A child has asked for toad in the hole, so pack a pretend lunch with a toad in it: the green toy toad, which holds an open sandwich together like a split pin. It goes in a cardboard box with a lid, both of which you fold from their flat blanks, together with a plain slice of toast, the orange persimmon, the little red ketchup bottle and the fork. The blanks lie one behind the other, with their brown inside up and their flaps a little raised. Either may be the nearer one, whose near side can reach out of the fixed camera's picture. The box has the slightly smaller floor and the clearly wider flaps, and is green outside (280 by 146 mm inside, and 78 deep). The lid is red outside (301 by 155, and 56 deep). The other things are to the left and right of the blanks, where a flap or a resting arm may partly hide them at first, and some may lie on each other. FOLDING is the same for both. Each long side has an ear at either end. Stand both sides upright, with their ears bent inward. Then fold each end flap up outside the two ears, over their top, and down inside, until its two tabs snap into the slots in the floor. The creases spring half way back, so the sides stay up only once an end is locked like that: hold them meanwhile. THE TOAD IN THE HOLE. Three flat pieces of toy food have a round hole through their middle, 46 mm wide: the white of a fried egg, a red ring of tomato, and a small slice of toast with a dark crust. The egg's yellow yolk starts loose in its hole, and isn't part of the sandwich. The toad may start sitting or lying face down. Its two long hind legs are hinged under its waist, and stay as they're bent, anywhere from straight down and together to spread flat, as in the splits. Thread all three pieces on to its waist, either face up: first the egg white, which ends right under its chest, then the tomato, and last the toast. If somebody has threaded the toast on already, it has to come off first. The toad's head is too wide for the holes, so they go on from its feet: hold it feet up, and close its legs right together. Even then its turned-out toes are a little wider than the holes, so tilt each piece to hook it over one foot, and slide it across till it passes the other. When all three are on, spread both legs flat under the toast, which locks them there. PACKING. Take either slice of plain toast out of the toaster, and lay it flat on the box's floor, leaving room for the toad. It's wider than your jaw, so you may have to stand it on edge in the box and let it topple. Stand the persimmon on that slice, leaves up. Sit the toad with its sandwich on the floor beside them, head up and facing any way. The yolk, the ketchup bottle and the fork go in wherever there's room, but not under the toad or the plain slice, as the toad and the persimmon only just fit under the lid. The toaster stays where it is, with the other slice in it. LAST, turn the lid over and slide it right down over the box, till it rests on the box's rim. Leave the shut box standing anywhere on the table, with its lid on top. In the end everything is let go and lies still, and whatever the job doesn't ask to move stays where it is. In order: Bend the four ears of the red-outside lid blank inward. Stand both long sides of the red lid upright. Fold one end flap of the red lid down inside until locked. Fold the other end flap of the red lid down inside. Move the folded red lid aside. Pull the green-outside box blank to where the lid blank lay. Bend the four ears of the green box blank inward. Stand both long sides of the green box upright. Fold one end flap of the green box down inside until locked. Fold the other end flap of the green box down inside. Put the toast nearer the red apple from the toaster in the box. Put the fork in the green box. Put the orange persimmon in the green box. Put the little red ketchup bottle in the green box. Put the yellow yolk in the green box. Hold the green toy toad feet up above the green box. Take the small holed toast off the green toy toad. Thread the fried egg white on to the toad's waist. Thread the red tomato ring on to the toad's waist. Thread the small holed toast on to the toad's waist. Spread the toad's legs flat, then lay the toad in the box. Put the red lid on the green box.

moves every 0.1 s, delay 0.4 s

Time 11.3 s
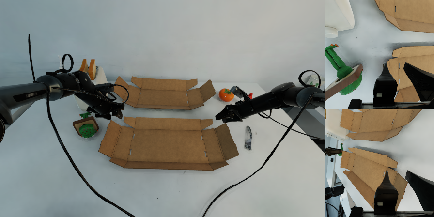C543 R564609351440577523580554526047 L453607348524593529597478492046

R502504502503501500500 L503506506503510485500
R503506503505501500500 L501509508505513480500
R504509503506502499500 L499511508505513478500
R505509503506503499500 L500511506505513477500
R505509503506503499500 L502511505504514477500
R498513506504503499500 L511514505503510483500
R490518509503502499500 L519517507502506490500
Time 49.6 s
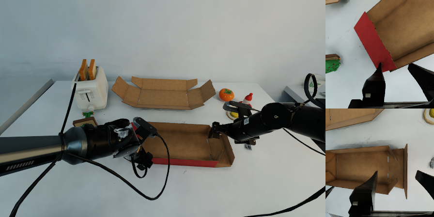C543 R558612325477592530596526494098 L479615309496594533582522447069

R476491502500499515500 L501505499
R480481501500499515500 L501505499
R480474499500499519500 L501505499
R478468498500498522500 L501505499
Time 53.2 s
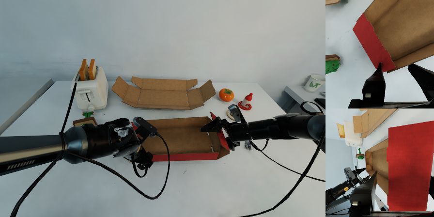C543 R544607325424561524562579496099 L480615309497594533582522447069

R505502503 L501504498
R506510506500501498500 L501504498
R507518509500499497500 L500504498
R511525509501499495500 L500504499
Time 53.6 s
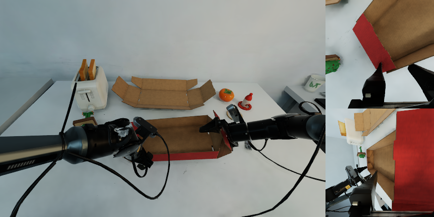C543 R543607325424560523561579496099 L480615309497594533582522447069

R514525509502500493500 L500504498
R521520508503501490500 L500504498
R527516508503502488500 L500504498
R529513507502503481500 L499504498
R528512508502503475500 L499504498
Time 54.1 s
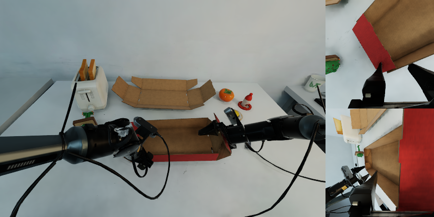C543 R543613325423561519562578497099 L480615309497594533582521447069

R527509509502503470500 L498504498
R525507510503503469500 L497505498
R522506511504503467500 L497505498
R520505513505503466500 L497505498
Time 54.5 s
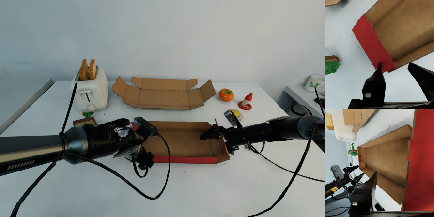C543 R548617324432571518572570497099 L480615309498594534582521446069

R517504515506503466500 L497505498
R517502516507503466500 L497504498
R514498518508503477500 L497504498
R511495519509503487500 L497505498
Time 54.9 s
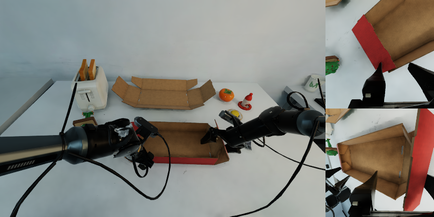C543 R551620322461591513592539498099 L481615309498594534582521446069

R507494519508502496500 L497505498
R505494518508502498500 L497505498
R504493518508501499500 L497504498
R504494517508501499500 L497504498
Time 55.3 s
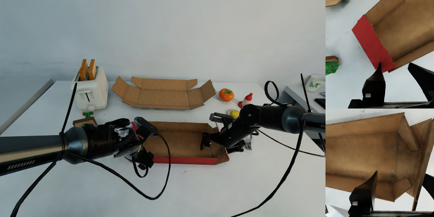C543 R553622322484598513599516498099 L481615309498594534582521446069

R504494517508501500500 L497505498
R504494517508501500500 L497504498
R504494517508501500500 L497504498
R504494517508502499500 L497505498
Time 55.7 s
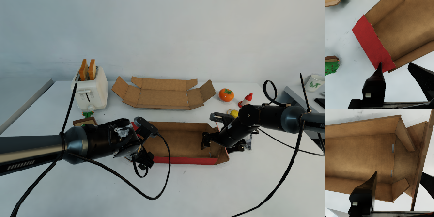C543 R554622322485598513599516497099 L481615309498594534582521446069

R504494517508501499500 L497505498
R504494517508502500500 L497504498
R504494517508501500500 L497504498
R504494517508501500500 L497505498
R504494517507501500500 L497505498
R504494517507501499500 L497504498
R504494517507501499500 L497504498
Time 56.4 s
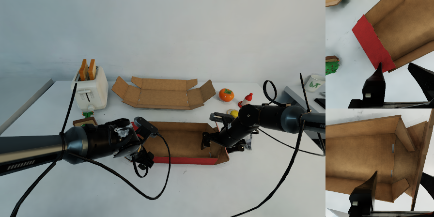C543 R554622322485598513599516497099 L481615309498594534582521446069

R504494517507501500500 L497505498
R505495516507501500500 L497504498
R505495515507501500500 L497504498
R504495515507501499500 L497505498
R504495515507501499500 L497505498
R504495515507501499500 L497504498
R505495516507501500500 L497504498
R505495516507501500500 L497504498
R504495515507501500500 L497505498
R504495515507501499500 L497505498
R504495515507501499500 L497504498
R504495515507501499500 L497505498
R505495516507501500500 L497505498
R500494519507501500500 L497504498
R496493521507501500500 L497504498
R492489521507502499500 L497505498
R490486518506502499500 L497505498
R488484515506501502500 L497505498
R486483514505501505500 L497504498
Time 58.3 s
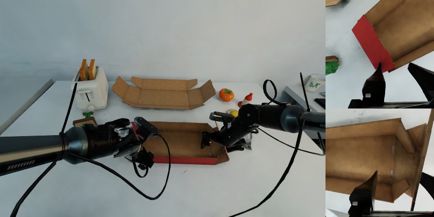C543 R553621323485598514599516498099 L481615309498594534582521446069

R483482514506501510500 L497504498
R479480514506501514500 L497505498
R479479514507502520500 L497505498
R481478515507502523500 L497504498
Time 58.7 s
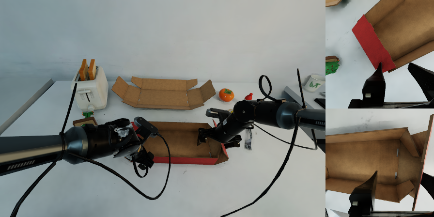C543 R549619325484598515599516497099 L481615309498594534582521446069

R490482515507502517500 L497504498
R496487514507502509500 L497504498
R500490512506502503500 L497505498
R501492511506503501500 L497505498
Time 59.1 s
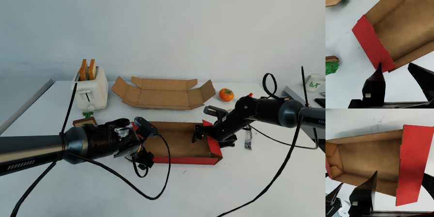C543 R542615325467593514594534497099 L481615309498594534582521446069

R501492511506503501500 L497504498
R501492511506503501500 L497504498
R501493510505503501500 L497504498
R501494510505503501500 L497504498
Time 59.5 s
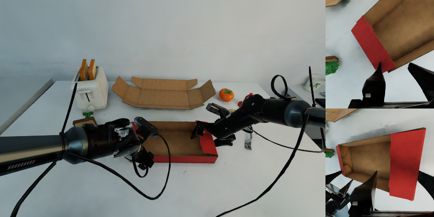C543 R541613326460590516591541497099 L481615309498594534582521446069

R501493510505503501500 L497504498
R501493510505503501500 L497504498
R501494510505503501500 L497504498
R501493511505503501500 L497504498
R501493511505503501500 L497504498
R501493510505503501500 L497504498
R500487515506502515500 L497504498
R500480520506501529500 L497504498
R503478518506501538500 L497504498
R507480513505502541500 L497504498
R509490507504501529480 L498503498
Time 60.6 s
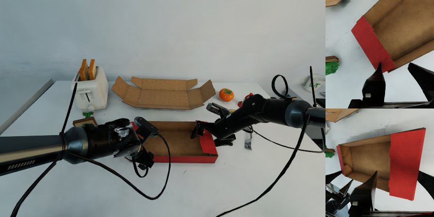C543 R541612327453587517588548497099 L481615309498594534582521446069

R509499504503501517480 L499501498
R509505502502500508469 L499500498
R509509499500500506478 L500499498
R509511498500499505468 L500498498
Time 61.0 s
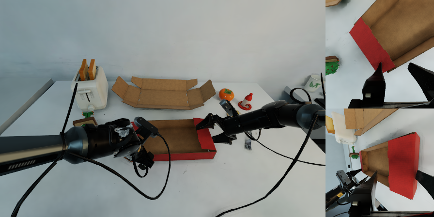C543 R544608331426564521565576497090 L481615309498594533582521446069

R509511498500499505478 L501497498
R506510498499498492487 L501497498
R503508498498498479500 L501498498
R502508499498498468500 L501498498
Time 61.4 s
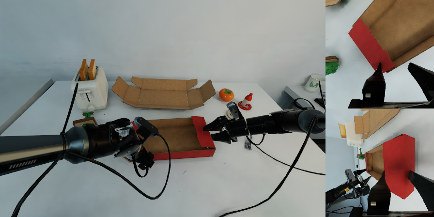C543 R547610331422558522559581498050 L481615309497594533581521446069

R502506502499498463500 L500498498
R505507504500500462500 L500498498
R507507506502501463500 L499498499
R509507509504502463500 L499498499
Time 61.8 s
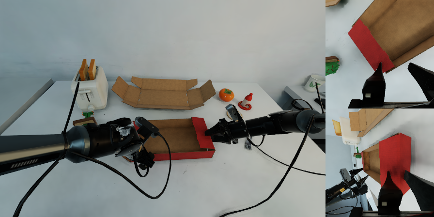C543 R547613330433573517573568498038 L481615309497594533581521445069

R510507510504502462500 L499498499
R511509511505502468493 L499498499
R513512512505503474494 L499498499
R512515511504502480494 L498498499
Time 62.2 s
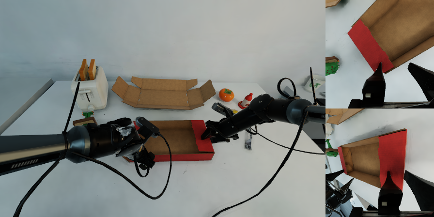C543 R545616328461591512592539499038 L481615309497594533581521445069

R511516511504501481500 L499498499
R511511511504501487489 L499498499
R512506511504501493490 L499498499
R513503510504501497485 L499498499
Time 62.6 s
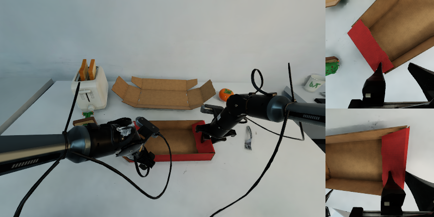C543 R546619328491599513600510499031 L481615309497594533581521445069

R512502510504500498489 L498498499
R510501510504501499484 L498498499
R508501510504501500487 L499498500
R507501510504502500493 L499498500
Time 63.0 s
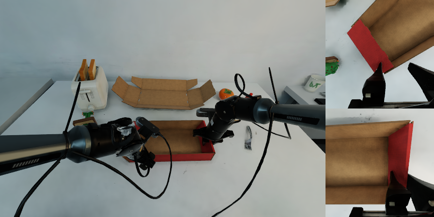C543 R548622328501599514600499500017 L481615309497595532581521445069

R507501509503502500493 L499498501
R507501509503502500493 L499498501
R507498509504502500493 L499498501
R507495510504502500493 L499498501
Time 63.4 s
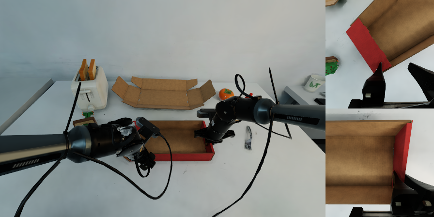C543 R549622328502599513600498502008 L482615309497595532581521445069

R507496510504502500493 L499498501
R507496511504502500493 L499498500
R507496511504502500493 L499498500
R507496511504502500493 L499498500
R507496511504502500493 L499498501
R507496511504502500493 L499498501
R506496510504502500493 L499498501
R504496509504502501493
R502496507503502501493
R501496506503501501493
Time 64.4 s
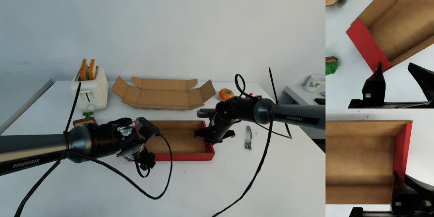C543 R549622328502599513600498502008 L482615309498595532581521445069

R501497506503501501493
R501497506503501501493
R501496506503501501493
R500496506503501501493
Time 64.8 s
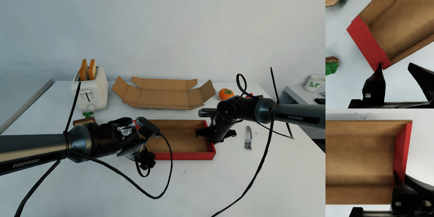C543 R550622328503599513600497501008 L482615309497595532581521445069

R500497506503501501493
R500497506503501501493
R500496506503501501493
R500497506503501501493
R500497506503501501493
R500496506503501501493
R500497506503501501493
R499498504502501501493 L501498503496493496515
R499499503 L503495507492487492515
R499499501501500500493 L506492510489482490522
R498500500 L509492512487481489515
R498500500 L500491511488486484508
R498500500 L491490511489491480500
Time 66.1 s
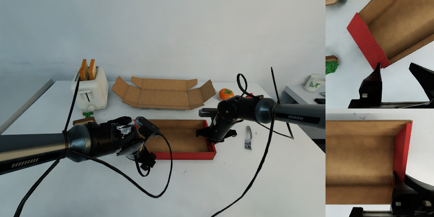C543 R551622329503599513600497500008 L481614310499596528587515453087

R498500500 L485489511491494476500
R498500500 L485486512493495475500
R498500500 L485490517496490479500
R498500500 L485495522498485483500
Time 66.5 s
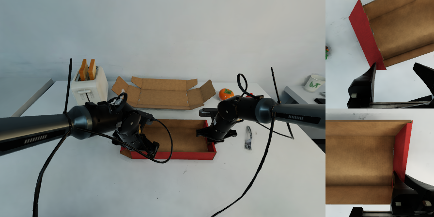C543 R551622329503599513600497500008 L480611313508599515595497467098

R498500500 L484499526499481487500
R498500500 L484501528499479488500
L490502521500486493500
L495502514501493496500
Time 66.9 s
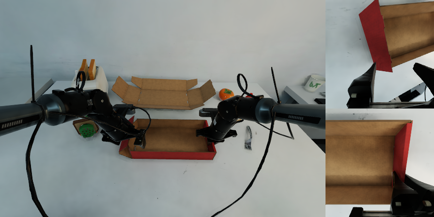C543 R551622328503599513600497499008 L473608318531595511594472480098

L500501508502498499500
L501500507
L501500506
L501501506
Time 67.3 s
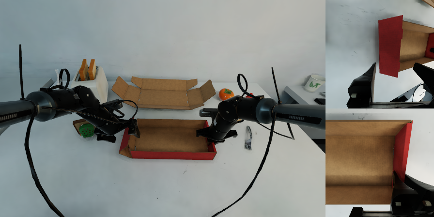C543 R551622328503599513600497499008 L469608323537592515593463498098

L501501506
L501500506
L500500506
L500501506
L500501506
L501500506
L501500506
L501501506
L503515513502497506500
L505529520502495514500
L509533519503496515500
L510530514504498514500
L515513510504500508500
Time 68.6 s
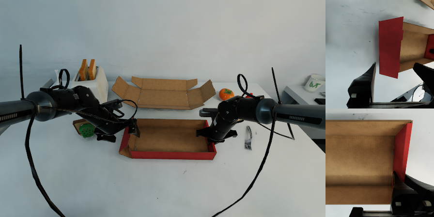C543 R551622328503599514600497499008 L470609324536592515593463499098

L521499508503500503500
L523490508503500498500
L523486507503501494500
L522485504502501487500
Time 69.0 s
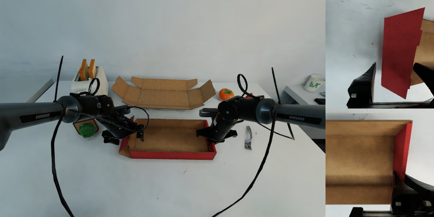C543 R551622328503599514600497499008 L472620326521597515598479502098

L525482504502501480500
L525479504502501471500
L523477504502501464500
L512477504503500459500
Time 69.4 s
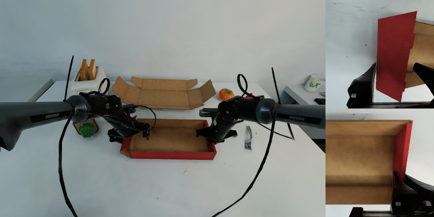C543 R551622328503599514600497499008 L477617328524596516597476503099

L505476504503500456500
L501484503504501466479
L500493502504502478479
L499501500502502486469
